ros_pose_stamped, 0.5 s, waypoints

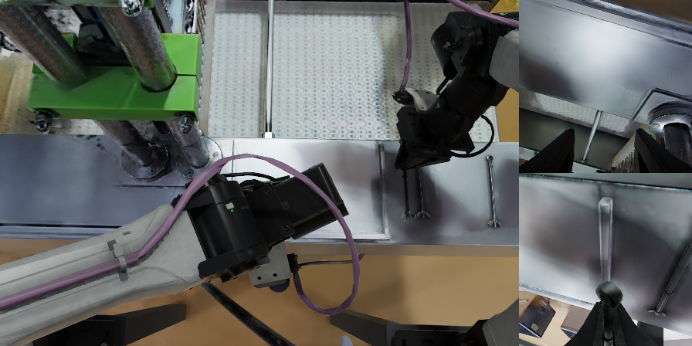R 283 -224 59, -33 26 -91, 2 -96 -28, 5. L 205 -8 115, 37 -11 -92, -21 96 -20, 40. Camera 89 -4 696, 26 1 -97, 3 -100 0
right_pose: {position: {x: 0.2834, y: -0.2243, z: 0.0594}, orientation: {x: -0.977, y: -0.033, z: 0.162, w: 0.138}}
right_gripper: {position: 0.0050}
left_pose: {position: {x: 0.2051, y: -0.0078, z: 0.1146}, orientation: {x: -0.124, y: 0.973, z: -0.078, w: 0.181}}
left_gripper: {position: 0.0403}

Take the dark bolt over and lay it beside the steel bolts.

right_pose: {position: {x: 0.2795, y: -0.3118, z: 0.0537}, orientation: {x: -0.981, y: -0.013, z: 0.181, w: 0.076}}
right_gripper: {position: 0.0000}
left_pose: {position: {x: 0.2060, y: -0.0095, z: 0.1139}, orientation: {x: -0.124, y: 0.973, z: -0.081, w: 0.179}}
